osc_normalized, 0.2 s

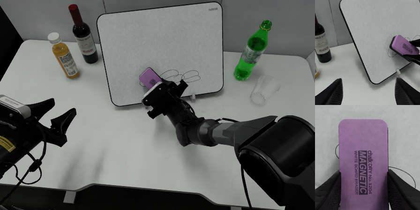R 417 3 107, 81 47 -35, 58 -66 48, 47. L 244 219 230, 89 -32 -33, -34 -94 1, 57. Camera 7 -38 685, 51 6 -86, 11 -99 0

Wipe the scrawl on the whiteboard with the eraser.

[0.120, -0.427, 0.002, 0.000, 0.000, 0.000, 0.97, 0.000, 0.000, 0.000, 0.000, 0.000, 0.000, -0.13]
